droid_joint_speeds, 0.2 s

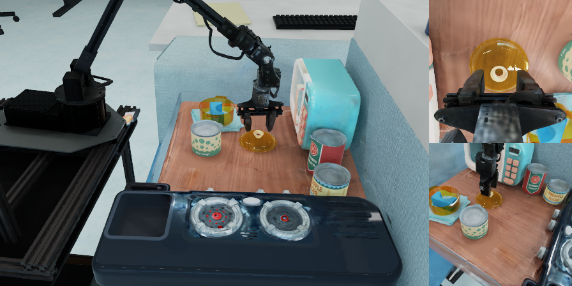R joints 13 31 6 3 51 -92, 364 83 48, -2 0 -100, -98 -22 2, 42. Camera 359 -663 520, -10 81 -58, 99 13 0

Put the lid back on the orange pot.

[-0.01, -0.01, 0.02, 0.00, 0.00, -0.05, 0.24]
